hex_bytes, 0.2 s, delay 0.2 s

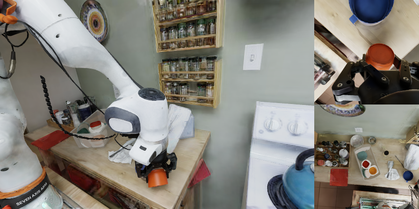R -43 449 432, -5 99 16, 98 2 20, 70. Camera 508, -3 35 94, 100 10 0

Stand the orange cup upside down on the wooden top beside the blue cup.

7F780180B7F99C27F1A89
